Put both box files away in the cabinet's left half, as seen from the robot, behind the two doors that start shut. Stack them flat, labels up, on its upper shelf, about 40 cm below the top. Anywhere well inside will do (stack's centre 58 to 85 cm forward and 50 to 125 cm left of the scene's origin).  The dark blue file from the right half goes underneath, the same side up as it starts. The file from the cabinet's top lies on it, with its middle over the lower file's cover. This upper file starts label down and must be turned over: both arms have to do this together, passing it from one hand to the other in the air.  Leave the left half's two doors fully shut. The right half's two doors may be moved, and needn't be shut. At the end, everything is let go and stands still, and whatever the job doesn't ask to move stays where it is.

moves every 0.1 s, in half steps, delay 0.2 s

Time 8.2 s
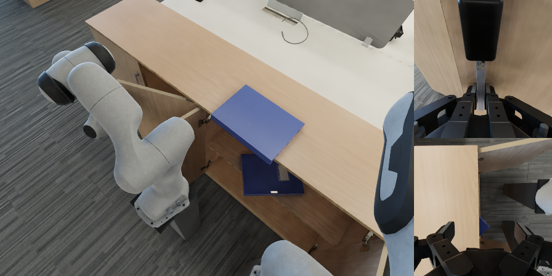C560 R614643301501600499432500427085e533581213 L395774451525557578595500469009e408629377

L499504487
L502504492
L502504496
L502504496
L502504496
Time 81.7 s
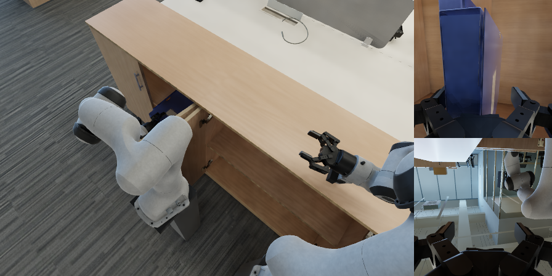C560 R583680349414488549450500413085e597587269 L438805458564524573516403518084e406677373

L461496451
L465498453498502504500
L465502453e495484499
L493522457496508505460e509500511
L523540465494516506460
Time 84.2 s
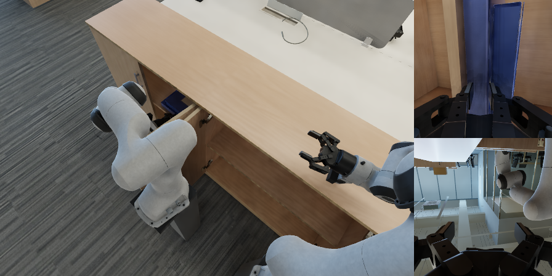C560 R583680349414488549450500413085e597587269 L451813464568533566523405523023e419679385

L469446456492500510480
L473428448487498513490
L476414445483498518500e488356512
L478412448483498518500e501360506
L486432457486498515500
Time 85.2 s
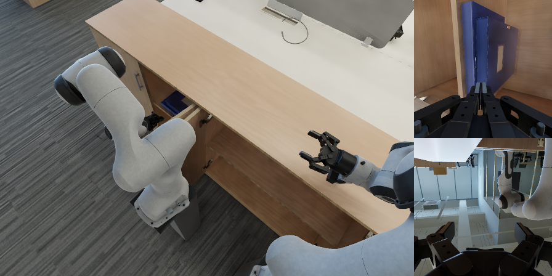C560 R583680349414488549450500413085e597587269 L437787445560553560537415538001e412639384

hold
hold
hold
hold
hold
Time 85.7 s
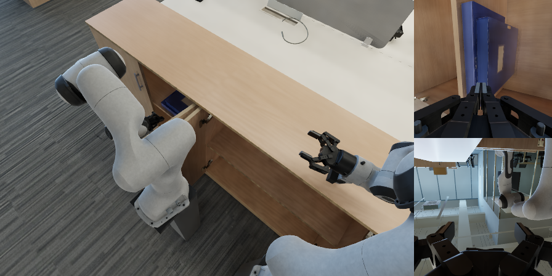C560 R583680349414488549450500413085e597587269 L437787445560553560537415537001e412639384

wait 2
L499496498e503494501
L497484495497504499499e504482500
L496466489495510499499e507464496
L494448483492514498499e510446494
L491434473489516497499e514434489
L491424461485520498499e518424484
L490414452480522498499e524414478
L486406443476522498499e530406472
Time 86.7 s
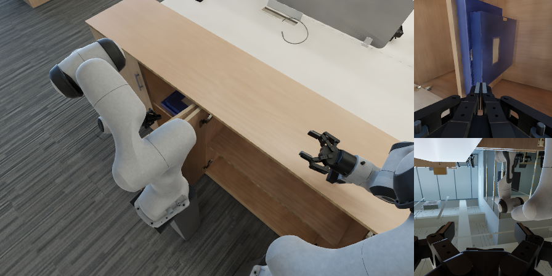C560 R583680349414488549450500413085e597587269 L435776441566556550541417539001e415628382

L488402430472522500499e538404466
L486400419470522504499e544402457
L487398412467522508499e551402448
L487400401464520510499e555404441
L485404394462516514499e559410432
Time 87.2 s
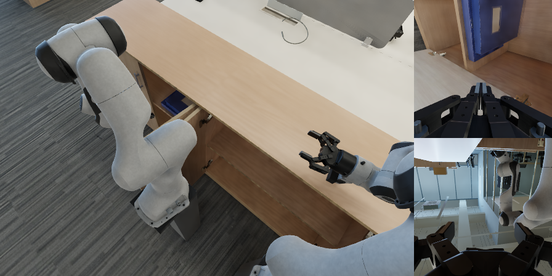C560 R583680349414488549450500413085e597587269 L431752425572566523551428548001e425604373

L485408390462514518499e562418425
L486414387463512520499e565426419
L487420389464508522499e566436416
L487430389466506525499e562446413
L488438395469506526499e562456413
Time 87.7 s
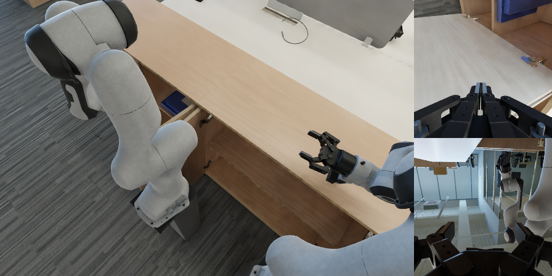C560 R583680349414488549450500413085e597587269 L427728398562578491566455560001e440583355

L489446404473504525499e557466416
L488456414477502523499e550476423
L487466424481500523499e544484429
L491474435483500522499e537490438
L491480450488502519499e530494449
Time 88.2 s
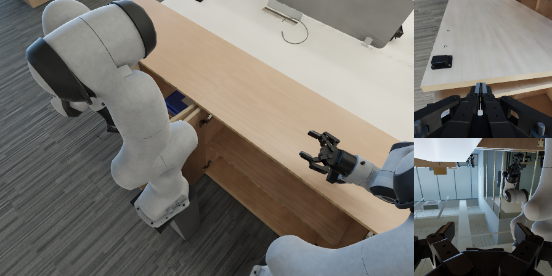C560 R583680349414488549450500413085e597587269 L424713374544585470574485566001e454573335

L493486462491502512499e522496463
L494492478495500508499e511498479
L497498490e503500493
hold
hold
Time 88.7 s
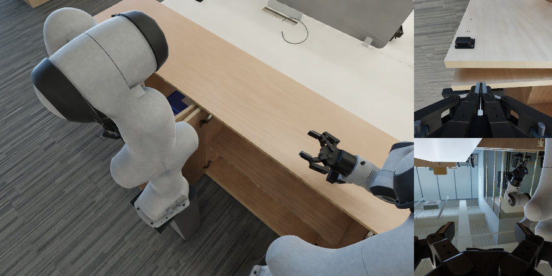C560 R583680349414488549450500413085e597587269 L423710365534587463575499566001e461572324

hold
hold
hold
hold
hold
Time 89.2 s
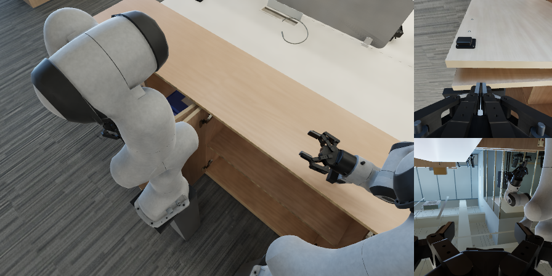C560 R583680349414488549450500413085e597587269 L423710365533587463575500566001e460572324

L505522492501500502499
L511546487505500504499
L515562482506502506499
L514560485505502504499
L511544487
L510538489
L510534489
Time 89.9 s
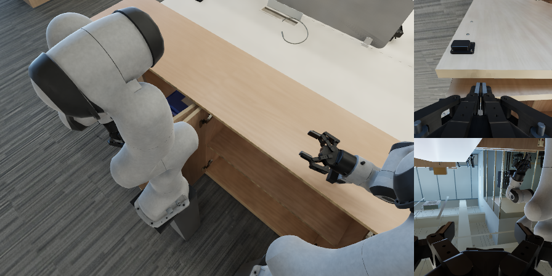C560 R583680349414488549450500413085e597587269 L426721361530589465576500565001e458572328

L510536489
L504530495503502501499
L499522503
L491508512500504500499
L487506517499506498499
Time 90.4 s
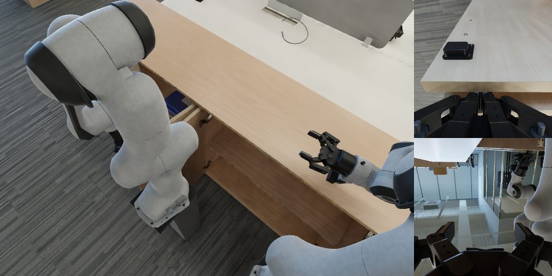C560 R583680349414488549450500413085e597587269 L428729358529589465576500565001e454573334

L483508522500508500499
L482508525503508501499
L480508529507512503499
L476510533509514506499
L472510543510514508499
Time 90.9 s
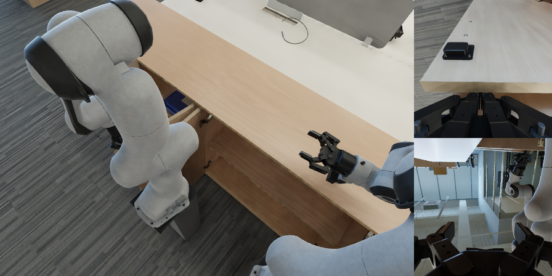C560 R583680349414488549450500413085e597587269 L423729363526590465580500560001e452574338

L473510544511516507499
L471510553516518507499
L471512557517518509499
L472512559517520509499
L473512560516520507499
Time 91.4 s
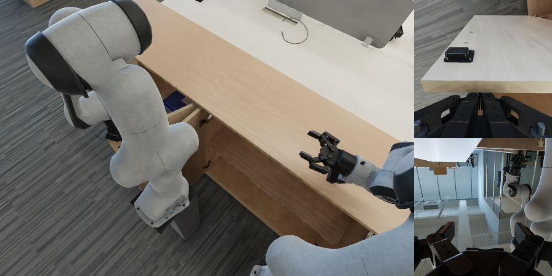C560 R583680349414488549450500413085e597587269 L414730375515595473588500547001e450575341

L480512564518520506499
L486514562518520506499
L491514566519520505499
L495514566518520503499
L500516566517520501499
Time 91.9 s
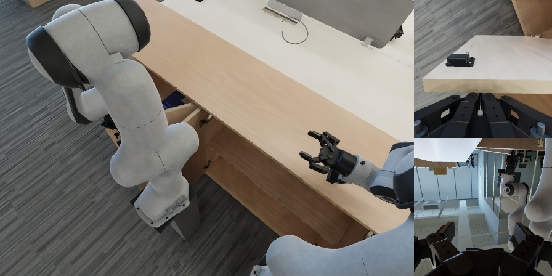C560 R583680349414488549450500413085e597587269 L406731391503599488595501530001e448577346

L500516566517520501499
L504516565517520501499
L510516567518522499499
L500500500500500500499
L500500500500500500499
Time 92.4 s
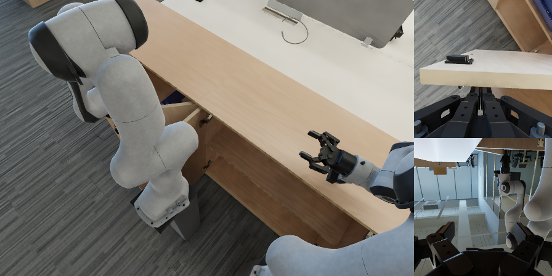C560 R583680349414488549450500413085e597587269 L402732405499600502598500518001e446579351

L494492475494506501499
L499490510
L507506503
L501502502
hold
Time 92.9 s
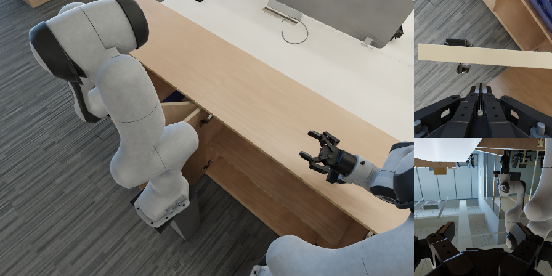C560 R583680349414488549450500413085e597587269 L402731406499600503599501512001e446579351

hold
hold
hold
L503504517504504500499
L507508531509508499499
L508512540511508498499
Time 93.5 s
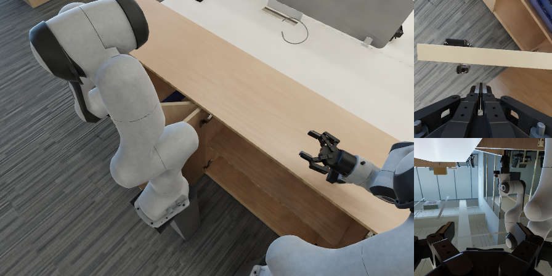C560 R583680349414488549450500413085e597587269 L402732406499600504599501511001e446579352

L506512534509508499499
L501506529507508500499
L501504525507506500499
L501504525507506500499
L502504527507506500499
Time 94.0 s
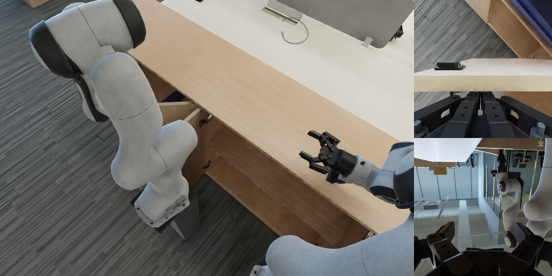C560 R583680349414488549450500413085e597587269 L404733415500599511600500504001e443581355

L505504535509510499499
L504502542513512499499
L503502547515512498499
L506502545515514498499
L508500549515516498499
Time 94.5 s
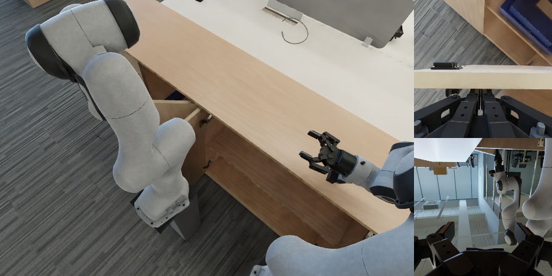C560 R583680349414488549450500413085e597587269 L405734423502598519600499495001e438584357

L511500554518516499499
L514500557520518498499
L515500556519518496499
L514500554517518494499
L513500553519518496499
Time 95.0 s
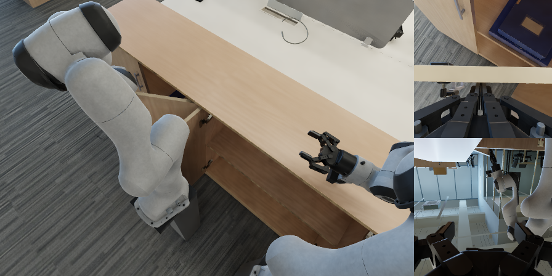C560 R583680349414488549450500413085e597587269 L408734436508594533598499480001e427589356

L517500555519518496499
L519500554517518494499
L520498553516518492499
L522498552518518491499
L521498550516518492499
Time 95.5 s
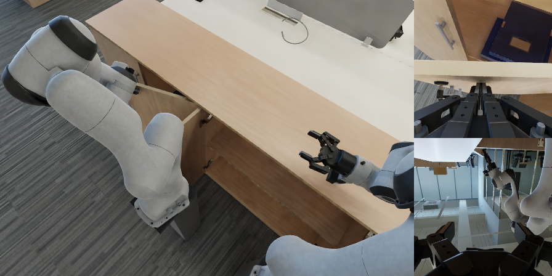C560 R583680349414488549450500413085e597587269 L412734450518587545593499464001e414598353

L521500550515518493499
L522498548510518497499
L521498546507516496499
L519500540503516498499
L518502538503516498499
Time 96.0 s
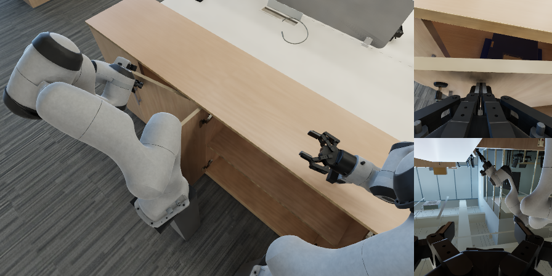C560 R583680349414488549450500413085e597587269 L418734463531580551586499449001e404608352

L518504534502512499499
L519502531500512500499
L516502526500510500499
L513502522500510500499
L506504513
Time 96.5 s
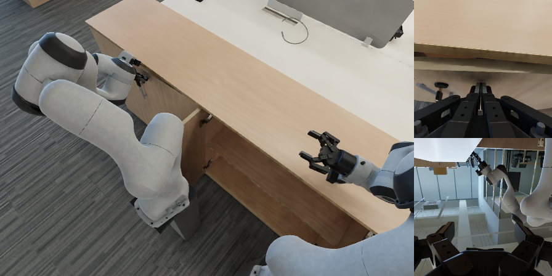C560 R583680349414488549450500413085e597587269 L423733471538578549579499439001e404611357

L505504509500504500499
L506502510502504499499
L509500511
L507502512502504499499
L509502511502506499499
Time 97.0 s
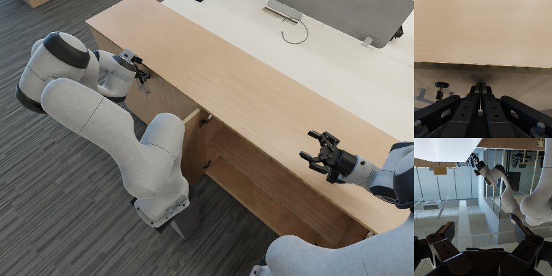C560 R583680349414488549450500413085e597587269 L425734475541578548576499436001e404613360

L510502513502506496499
L510502513
L510502513
L510502513
L510502513
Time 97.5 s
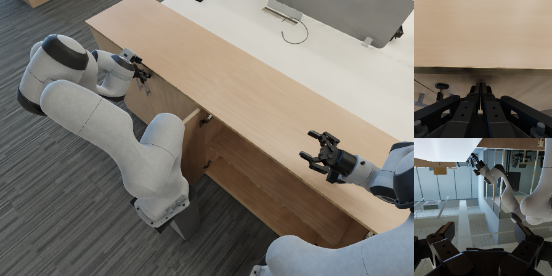C560 R583680349414488549450500413085e597587269 L426734476544576547574499433001e403614359

L510500513
L510500513
L510502513
L510502513
L510500513
L512502512
L495492503
L480484494
L461470482501500502540
L451466469498500501540
L443458464498500501540
L438450467500502500540
L434444468500502500540
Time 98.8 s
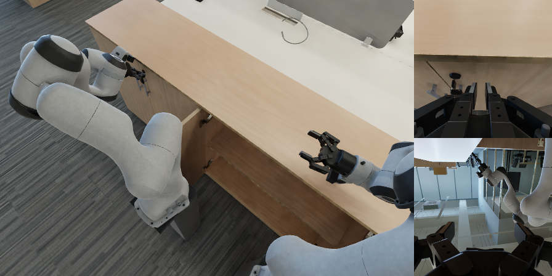C560 R583680349414488549450500413085e597587269 L417728472543576548575499434018e403611353

L434444468499502498540
L451456476500502500540
L461466482500502500536
L482486490498500501527
L495496496498500501518
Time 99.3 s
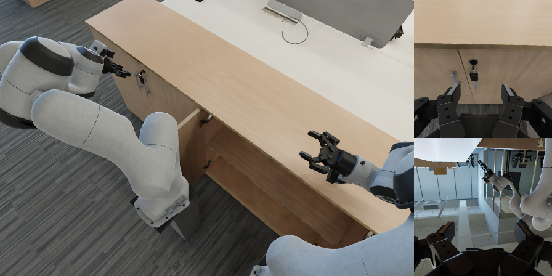C560 R583680349414488549450500413085e597587269 L401715465544576548574500433063e404604343

L504502500498500501509
hold
hold
hold
hold
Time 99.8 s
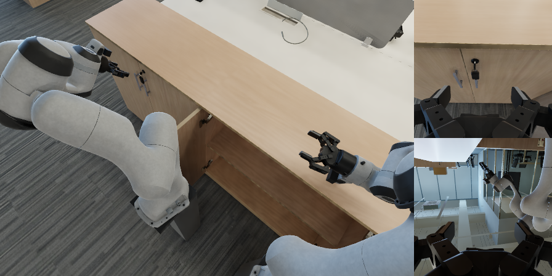C560 R583680349414488549450500413085e597587269 L400713465544576548574499433085e404603342

hold
hold
hold
hold
hold
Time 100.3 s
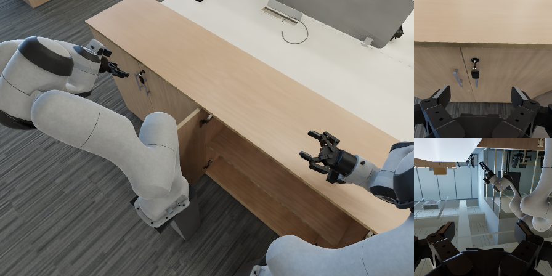C560 R583680349414488549450500413085e597587269 L400713465543577547574499433085e404603342

hold
hold
hold
hold
hold
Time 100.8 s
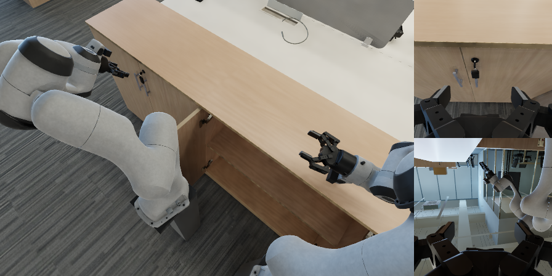C560 R583680349414488549450500413085e597587269 L400714465543577547574499433085e404603342

hold
hold
hold
hold
hold
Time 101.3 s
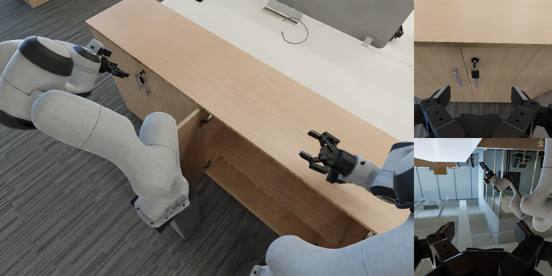C560 R583680349414488549450500413085e597587269 L400714465543577547574499433085e404603342

done
